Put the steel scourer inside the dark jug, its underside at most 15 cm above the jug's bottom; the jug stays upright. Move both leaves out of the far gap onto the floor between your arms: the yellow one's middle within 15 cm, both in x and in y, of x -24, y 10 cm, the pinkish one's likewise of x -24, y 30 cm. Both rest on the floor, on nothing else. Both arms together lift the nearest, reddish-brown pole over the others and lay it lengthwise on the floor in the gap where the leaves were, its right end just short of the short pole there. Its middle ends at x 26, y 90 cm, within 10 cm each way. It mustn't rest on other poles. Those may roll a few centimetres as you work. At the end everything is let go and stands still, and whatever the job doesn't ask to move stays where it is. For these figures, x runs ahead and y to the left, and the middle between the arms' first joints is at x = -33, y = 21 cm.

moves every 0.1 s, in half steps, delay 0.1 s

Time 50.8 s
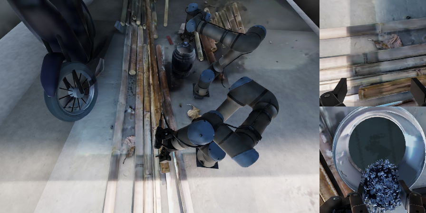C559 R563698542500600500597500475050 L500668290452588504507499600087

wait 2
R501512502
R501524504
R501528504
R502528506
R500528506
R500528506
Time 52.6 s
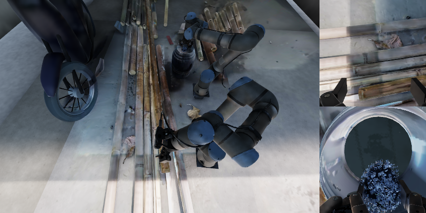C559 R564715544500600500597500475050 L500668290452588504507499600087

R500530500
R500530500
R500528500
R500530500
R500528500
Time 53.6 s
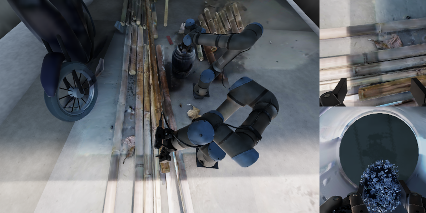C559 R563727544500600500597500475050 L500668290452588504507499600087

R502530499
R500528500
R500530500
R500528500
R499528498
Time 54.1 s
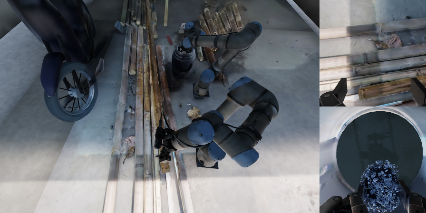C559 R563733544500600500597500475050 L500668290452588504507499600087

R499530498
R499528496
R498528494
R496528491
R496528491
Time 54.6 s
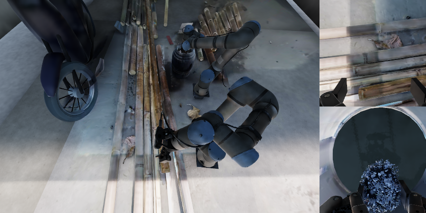C559 R563740543500600500597500475050 L500668290452588504507499600087

R496526491
R495528491
R496526491
R495526491
R496528491
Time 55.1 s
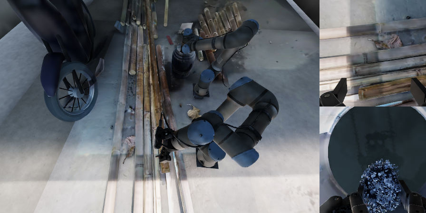C559 R562745542500600500597500475050 L500668290452588504507499600087

R495528491
R497528493
R496528495
R499528496
R499528498
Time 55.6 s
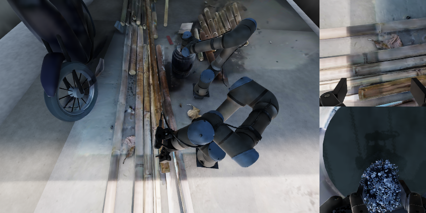C559 R561752540500600500597500475050 L500668290452588504507499600087

R499528498
R499528498
R500526500
R500524500
R500524500
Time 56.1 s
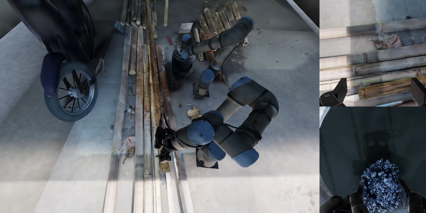C559 R561758540500600500597500475050 L500668290452588504507499600087

R502520499
R502518499
R500516500
R500516500
R500516500
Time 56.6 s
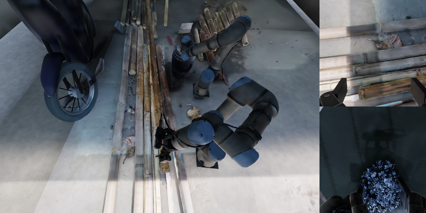C559 R561761540500600500597500475050 L500668290452588504507499600087

R502514499
R500512500
R500510500
R500508500
R502508499
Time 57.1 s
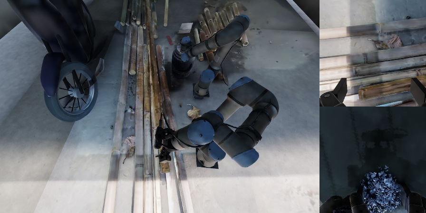C559 R561764540500600500597500475050 L500668290452588504507499600087

R500508500
R500508500
R500508500
R502508499
R502508499
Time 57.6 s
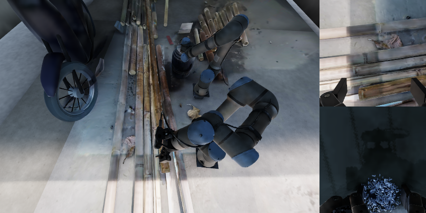C559 R561765540500600500597500475050 L500668290452588504507499600087

R500506500
R500506500
R500506500
R500506500
R500506500
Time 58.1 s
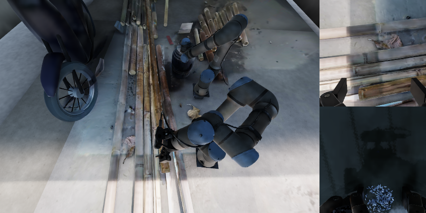C559 R561766540500600500597500475050 L500668290452588504507499600087

R500508500
R502508499
R502504499
hold
hold
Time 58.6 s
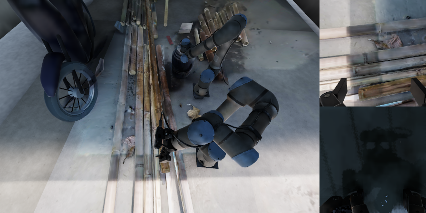C559 R561768540500600500597500475050 L500668290452588504507499600087

hold
R500500500500500500516
R500500500500500500516
R500500500500500500516
R500498500500500500512
R500480500
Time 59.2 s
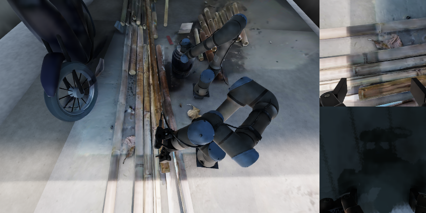C559 R561767540500600500597500475066 L500668290452588504507499600087

R500462500
R498430501
R498414501
R502392512
R508386521
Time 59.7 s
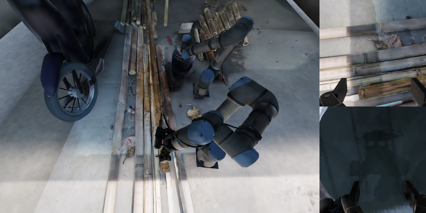C559 R562753540500600499597500475066 L500668290452588504507499600087

R512378525
R511380524
R506380515
R501378508
R498376501
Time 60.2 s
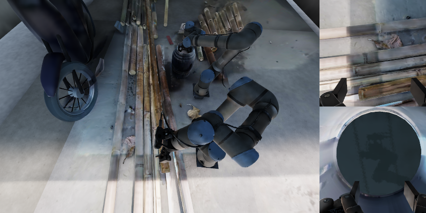C559 R564729544500600500597500475066 L500668290452588504507499600087

R498374501
R490380491
R478382481
R453402460
R434414446
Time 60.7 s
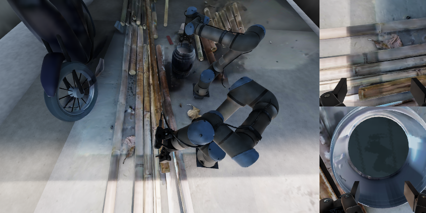C559 R560699541500600500597500475066 L500668290452588504507499600087

R423430433
R420428432
R423432433
R423432433
R430440439
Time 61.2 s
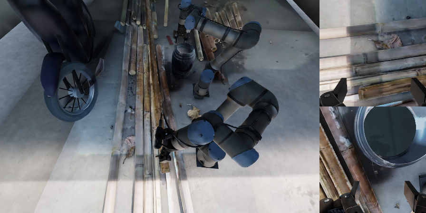C559 R545685528500600500597500475066 L500668290452588504507499600087

R436446445
R461468470
R482486487
hold
hold
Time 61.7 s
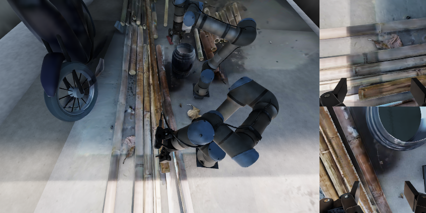C559 R535677520500600500597500475066 L500668290452588504507499600087

hold
R496506500
R483520500500498500500
R465542503501496502500
R445566502501492502500
R434588502501490504500
R426608498501488504500
R423626495500488504500
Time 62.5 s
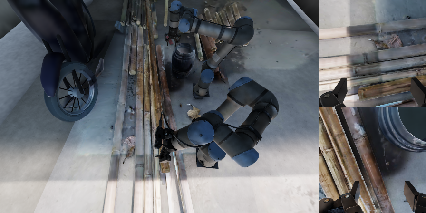C559 R525689520498600500598502479066 L500668290452588504507499600087

R425640488500486504500
R429650482500486506500
R439658476500484506500
R453660473500484506500
R468660467500482506500
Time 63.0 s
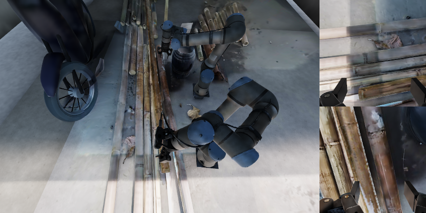C559 R509725516493600500599507491066 L500668290452588504507499600087

R482654464500484506500
R494646462500484506500
R507634461500484506500
R517622461500484506500
R524606463500486504500
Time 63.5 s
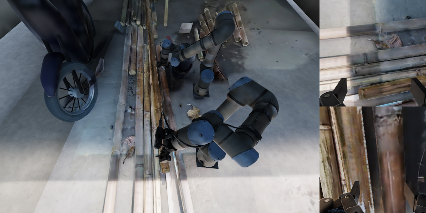C559 R507754509488599500599512503066 L500668290452588504507499600087

R528590468500488504500
R530574472500490504500
R527556477500492504500
R523540481499494503500
R515524488
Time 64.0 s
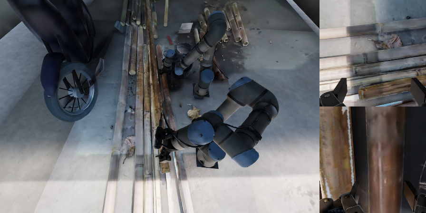C559 R513771503485599498598516511066 L500668290452588504507499600087

R508512493
R501504497
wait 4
L495502498500502500500
L485510493497510497500
L466520485492520495500
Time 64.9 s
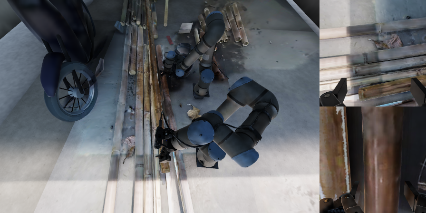C559 R515773502484599498598516512066 L499668290453588505508499600087

L446534478486532492500
L427548472483540489500
L410566472482550487500
L396584475480558486500
L386604481479566484500
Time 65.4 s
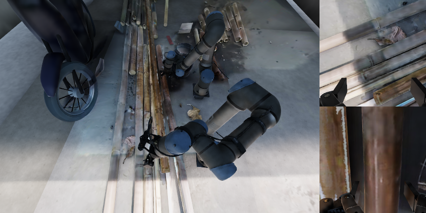C559 R515773502484599498598516512066 L485679284461592507536508593087

L378624493476570483500
L375642505476576483500
L377662519477578485500
L384676532479580484500
L393686545481580484500
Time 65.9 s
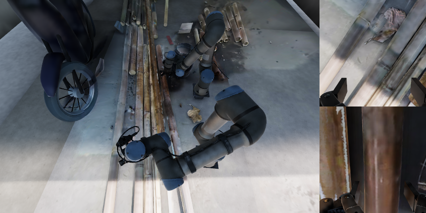C559 R515773502484599498598516512066 L455713286479597508585514551087

L407690553483578483500
L422692560484576485500
L439686564486570486500
L454674565489564487500
L469654559489554487500
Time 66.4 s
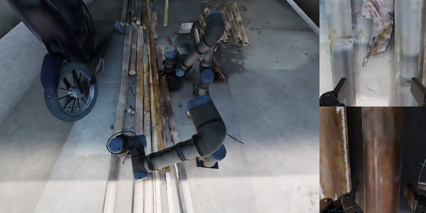C559 R515773502484599498598516512066 L439751297493600504600507500087

L481630552492546490500
L490598540493534492500
L494560524497522497500
L497526510497510499500
L499506503
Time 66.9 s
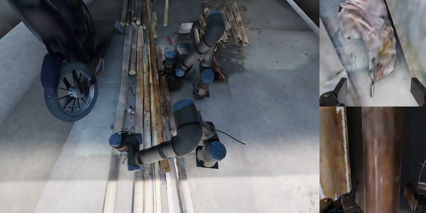C559 R515773502484599498598516512066 L436775306499600500596501470087

hold
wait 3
L500510500
L499518498
L497522499
L499524498499502498500
